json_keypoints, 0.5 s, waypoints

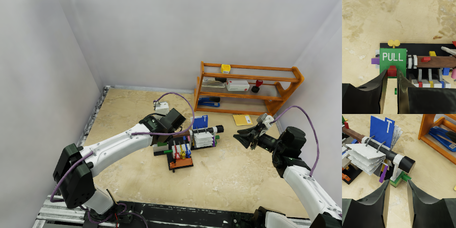R 322 -221 198, 64 75 -18, 76 -65 0, 27. L 312 120 165, 67 17 -72, 24 -97 0, 14. Camera -83 53 819, 62 4 -79, 8 -100 2
{"right": {"points": [245.4, -310.5, 220.2, 304.5, -205.7, 198.3, 340.0, -236.2, 198.2]}, "left": {"points": [231.4, 100.0, 251.7, 316.3, 104.1, 165.3, 308.1, 136.6, 165.4]}}

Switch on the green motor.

{"right": {"points": [245.4, -310.2, 220.2, 303.9, -205.0, 198.3, 340.3, -236.2, 198.0]}, "left": {"points": [231.4, 100.0, 251.7, 314.6, 110.6, 165.3, 309.7, 130.1, 165.3]}}
